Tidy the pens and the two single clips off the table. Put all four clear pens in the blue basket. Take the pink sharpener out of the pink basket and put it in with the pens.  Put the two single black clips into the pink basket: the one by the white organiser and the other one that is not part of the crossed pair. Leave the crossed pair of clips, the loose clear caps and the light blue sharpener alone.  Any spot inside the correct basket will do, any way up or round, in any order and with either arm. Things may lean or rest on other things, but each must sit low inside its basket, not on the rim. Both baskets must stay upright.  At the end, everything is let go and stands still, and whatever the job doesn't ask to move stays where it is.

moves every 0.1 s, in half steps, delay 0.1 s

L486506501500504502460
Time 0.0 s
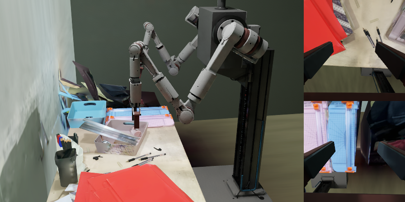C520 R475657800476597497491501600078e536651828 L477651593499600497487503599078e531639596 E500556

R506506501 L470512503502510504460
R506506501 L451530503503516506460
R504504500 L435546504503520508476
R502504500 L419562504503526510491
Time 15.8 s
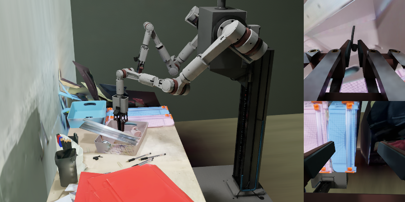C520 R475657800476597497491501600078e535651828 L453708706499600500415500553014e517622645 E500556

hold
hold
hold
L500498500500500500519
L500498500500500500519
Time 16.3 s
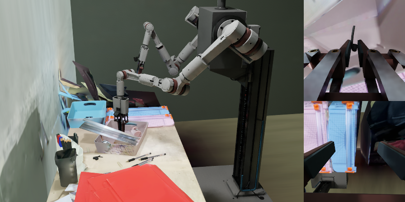C520 R475657800476597497491501600078e535651828 L454709706499600500416500554016e517622645 E500556

L500482498500500500516
L500466498
L501440488
L504420478
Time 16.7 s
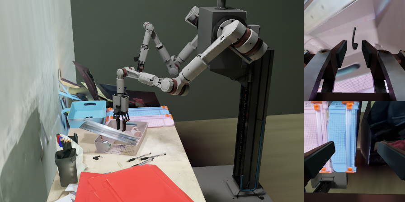C520 R475657800476597497491501600078e535651828 L454703705499600499416500554031e516622643 E500556

L510416445500506500500
L517418415500508500500
L521446394502510502500
L524472378502512502500
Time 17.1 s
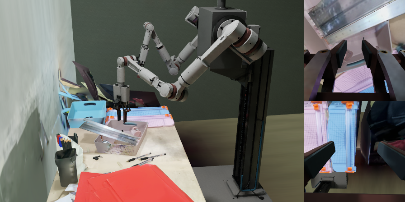C520 R475657801476597497491501600078e536651828 L457685688499600499419499558031e516626627 E500556

L526488374500510500500
L527496370500510500500
L529504372500510500500
L529510372498510500500e547532406
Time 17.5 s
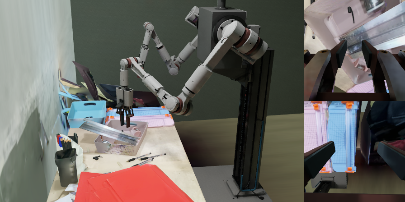C520 R475657801476597497491501600078e536651828 L462683664499600500423500564031e520632606 E500556

L529516368498510500500e553528409
L530520374500508498500
L529528370500508498500
L529530370500510500500
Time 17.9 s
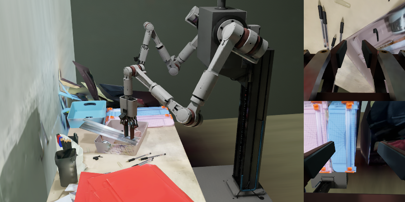C520 R475657801476597497491501600078e536651828 L469687637500600500428500570031e531637586 E500556

L527534386498508500500
L524538396498506500500e560508438
L517546429498506500500e550512465
L514552463
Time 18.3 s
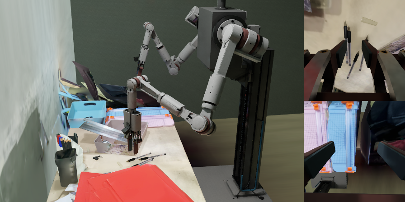C520 R475657800476597497491501600078e535651828 L474695613499600499433500574031e544638569 E500556

L506540484
L505532494
L502516500
L502504500
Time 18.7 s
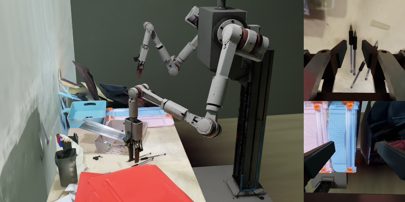C520 R475657800476597497491501600078e535651828 L475702611500600499433500575031e548640568 E500556

hold
hold
L500510498
L500520496502502500500
L502524498
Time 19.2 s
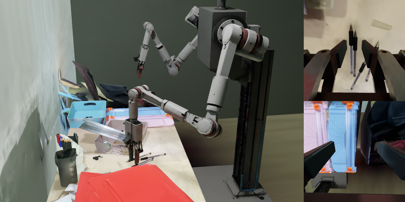C520 R475657800476597497491501600078e535651828 L474703611499600500434500575031e548640568 E500556

L502524498
L500520498
L500516498
L502512500
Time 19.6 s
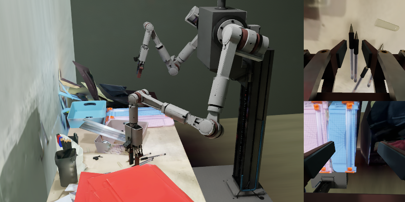C520 R475657800476597497491501600078e535651828 L475708610499600500434500575031e550641568 E500556

L502512500
L500508500
hold
hold
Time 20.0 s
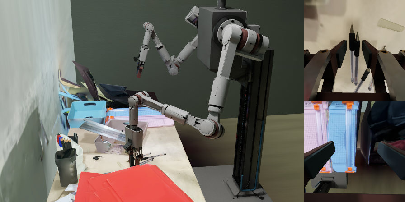C520 R475657800476597497491501600078e535651828 L475710610500600500434500575031e550641568 E500556

hold
L500500500500502498481
L500500500500502500481
L500500500500500500487
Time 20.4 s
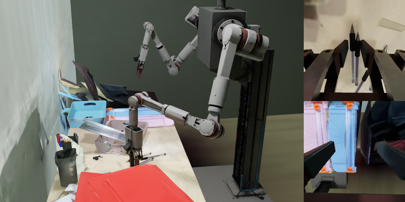C520 R475657800476597497491501600078e535651828 L475710610500600500435500576018e550641568 E500556

L500500500500500500494
L500500500500500500494
L502500500500500498494
L500500500500500500504
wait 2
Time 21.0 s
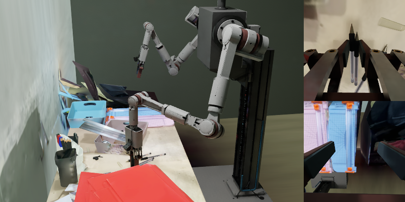C520 R475657800476597497491501600078e535651828 L475710610500600500435500576018e550641568 E500556

hold
L500484500
L500468500
L496442502
L492422503
L479414508500494502500
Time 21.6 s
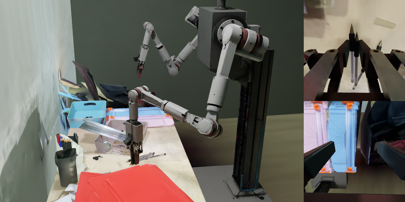C520 R475657800476597497491501600078e535651828 L475701611501600500435501576018e547639568 E500556

L471412513500488502500
L466428517500490502500e455488532
L468444515500492502500e460490534
L477462514502492500500
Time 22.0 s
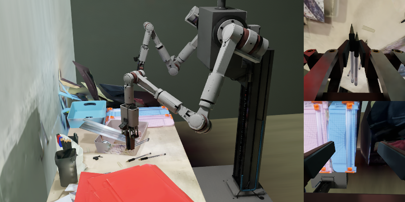C520 R475657800476597497491501600078e535651828 L470685613500600499430501571018e539636571 E500556

L483474510
L489488505
L496498500
hold
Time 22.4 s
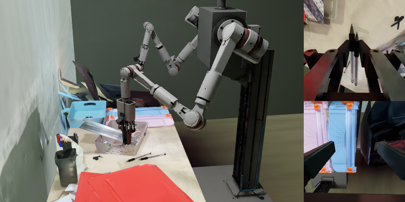C520 R475657800476597497491501600078e535651828 L467680614500600500428500569018e535634574 E500556

hold
B500495497
B500490495
B500486492
B500482491
B500481490
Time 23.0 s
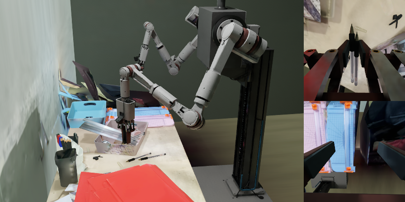C520 R476657804476597497492501600078e536651831 L465680618500600500428500570018e533634577 E500556

B500481489
B500481489
B500481489
B500481489
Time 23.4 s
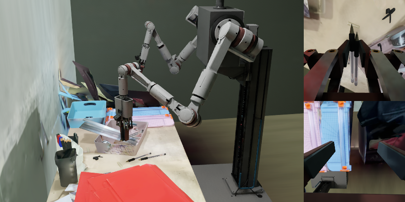C520 R477657811476597498493501600078e538651837 L463680625500600500430500571018e530634583 E500556

B499481489
B499481489
B499481489
B499481489
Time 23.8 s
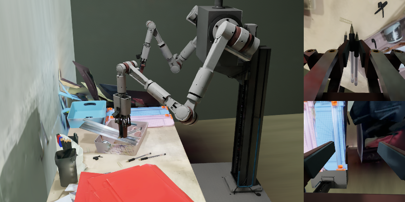C520 R478657818476597498495501600078e540651843 L461680632500600500431500573018e527634589 E500556

B499481489
B499481489
B499481489
B499481489
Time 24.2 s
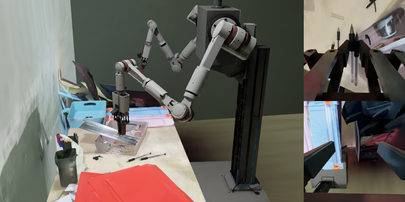C520 R480657825475597499498501600078e542651849 L459680640500600500433500574018e524634595 E500556

B499481489
B499481489
B499481490
B499481490
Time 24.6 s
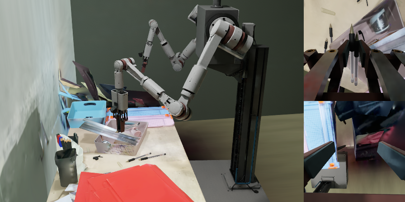C520 R482657833475597499500501600078e545651855 L457680648500600500434500575018e521634602 E500556

B499481489
B499481489
B499481489
B499481489
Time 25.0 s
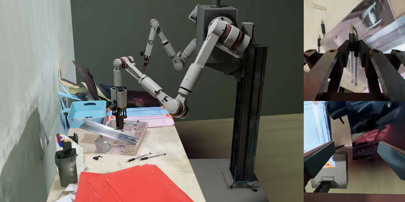C520 R484657840475597500502501600078e547651861 L456680656500600500436500577018e519634608 E500556

B499481489
B499481489
B499481489
B499481489
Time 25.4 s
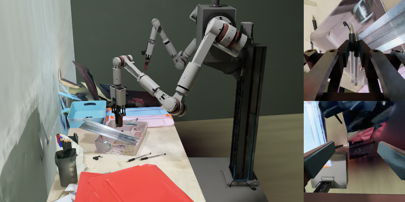C520 R487657847475597500504501600078e550651867 L454680664500600500437500578018e516634615 E500556

B499481489
B499481489
B499481489
B499481489
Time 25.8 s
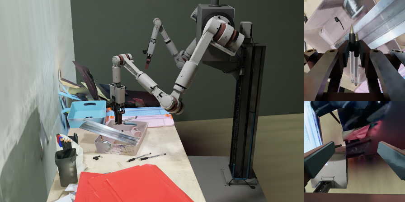C520 R489657854475597501506501600078e553651873 L453680672500600500439500579018e514634621 E500556

B499481490
B499481489
B499481489
B499481489
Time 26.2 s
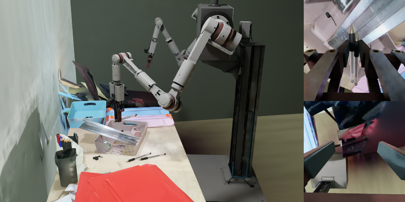C520 R492657862475597501508501600078e556651879 L451680680500600500441500581018e512634629 E500556

B499481489
B499480489
B499480489
B499480489
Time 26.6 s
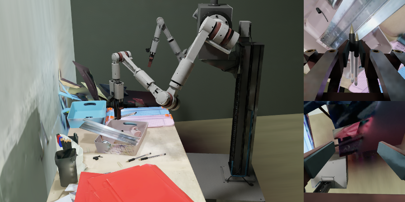C520 R494657869476597502510501600078e559651884 L451680687500600500442500582018e510634635 E500556

B499481489
B499481490
B499481490
B499481489
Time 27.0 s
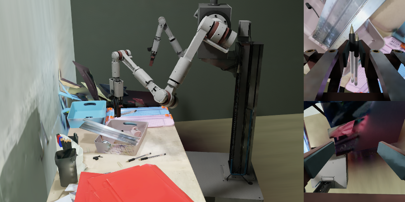C520 R498657876476597502512501599078e563651891 L450680696500600500444500583018e508634642 E500556

B499481489
B499481489
B499481489
B499481489
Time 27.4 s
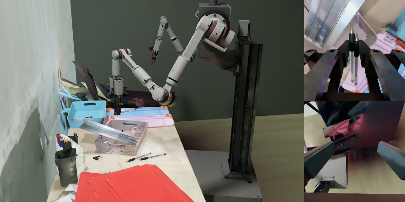C520 R500657882476597503514501599078e566651896 L449680703500600500446500584018e506634648 E500556

B499481489
B499481489
B499481489
B499481489
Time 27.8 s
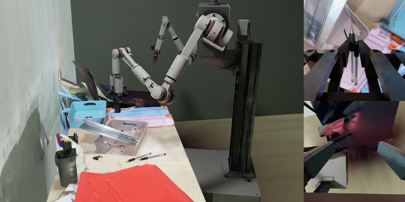C520 R504657890476597504516501599078e569651902 L449680712500600500448500585018e504634656 E500556

B499480489
B499480489
B499480490
B499481489
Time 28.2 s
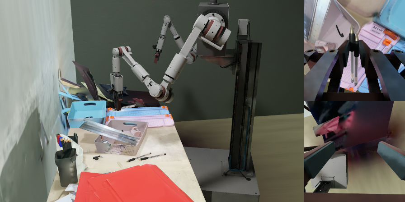C520 R507657896476597504518501598078e573651906 L448680719500600500449500586018e503634662 E500556

B499486492
B499491495
hold
hold
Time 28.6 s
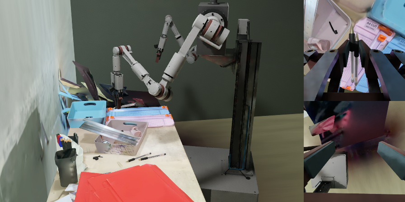C520 R510657901476597504520501598078e575651911 L448680725500600500451500587018e502634667 E500556

hold
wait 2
L485494509500492502500
L473490518500486502500
L447494533501478504500
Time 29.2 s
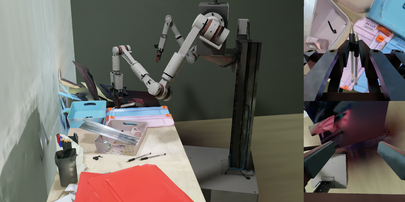C520 R510657902476597504520501598078e576651911 L446679727500600500446500584018e500633671 E500556

L425500545501470506500
L407506557503462506500
L393510566505454507500
L391518568507454507500
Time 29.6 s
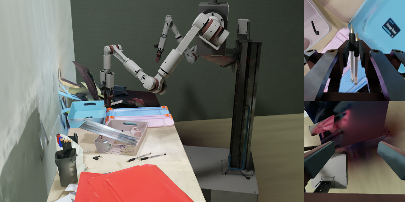C520 R510657902476597504520501598078e576651911 L426681738494600501424495564018e494628685 E500556

L393526566507456505500e469458602
L407546555505464503500e477460592
L426570549505470503500
L457572531502484502500
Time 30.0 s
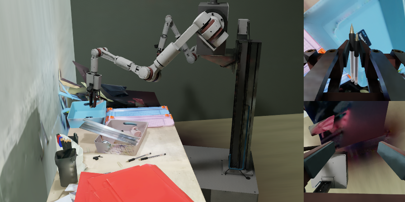C520 R510657902476597504520501598078e576651911 L407689750490599503410489542018e489622701 E500556

L489578508
L494560503
L500548498
L500536500
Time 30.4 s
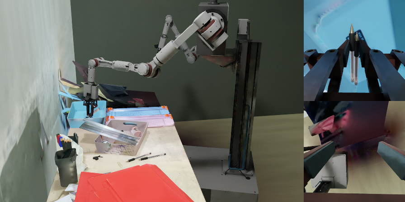C520 R510657902476597504520501598078e576651911 L403705752490599504408489538018e488619708 E500556

L500528500
L500514502
hold
hold
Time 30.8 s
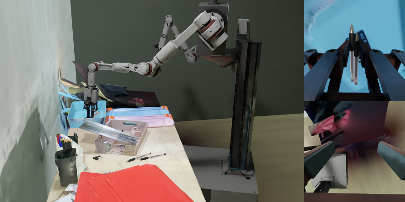C520 R510657902476597504520501598078e576651911 L403708752490599504408490538018e488618709 E500556

hold
hold
L500500500500498500514
L500500498500498500512
L502484498500500500509
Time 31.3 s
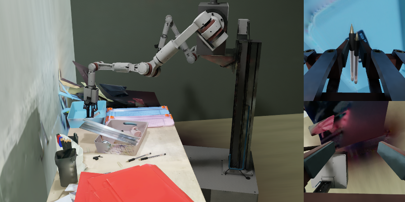C520 R510657902476597504520501598078e576651911 L403708752490599503408489538025e488619709 E500556

L504468497
L515450483500502500500
L528434466500506500500
L545436440500510500500
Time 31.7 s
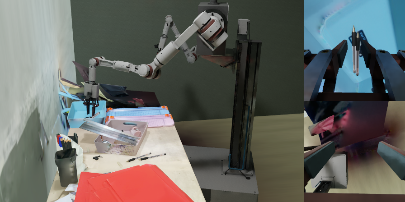C520 R510657902476597504520501598078e576651911 L406697749490599503409490540029e490623702 E500556

L561444419498514500500
L570460409498516500500
L573470404500516498500
L574480398498516498500
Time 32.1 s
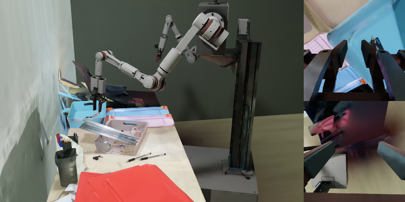C520 R510657902476597504520501598078e576651911 L421687731492600503415491551029e497632683 E500556

L574486398498516498500
L577492397497516496500
L577492393498516498500e561526419
L575494395498516498500e568524421
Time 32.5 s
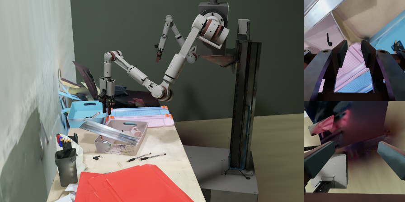C520 R510657902476597504520501598078e576651911 L435684712494600503421493561029e507638666 E500556

L578496399497516496500
L577500397498516498500
L577502395498516498500
L579502395497516496500
